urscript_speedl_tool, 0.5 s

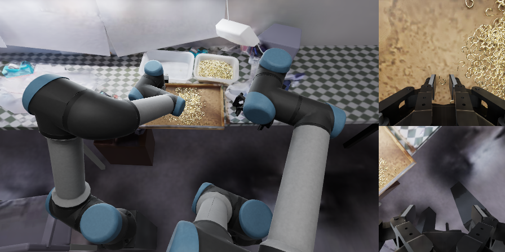R 224 711 416, -1 100 -3, 77 -2 -64, 85. L -136 992 658, 0 100 0, 100 0 -4, 21. Camera 1018, 1 88 48, 100 -1 0

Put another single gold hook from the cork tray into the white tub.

speedl(in_tool([0.000, 0.000, 0.000, 0.00, 0.00, 0.00]), a=5) # right
rq_move(0) # right
speedl(in_tool([0.000, 0.001, 0.000, 0.00, 0.00, 0.00]), a=5) # left
rq_move(192) # left
